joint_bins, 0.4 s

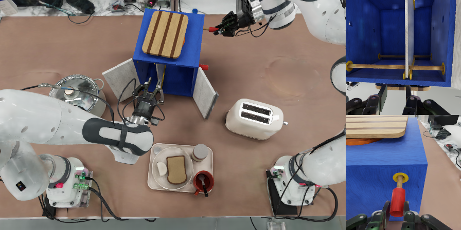R joints 17 20 -2 -106 67 127 -109, 629 -189 258, 10 77 -63, 99 -13 -1, 22. L joints -50 2 -24 -153 121 102 23, 346 102 276, 96 -29 0, 29 96 0, 30. Camera -89 23 1036, 35 0 -94, -1 -100 0

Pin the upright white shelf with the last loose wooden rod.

131 130 128 131 128 130 130 1 128 128 128 128 128 128 128 89
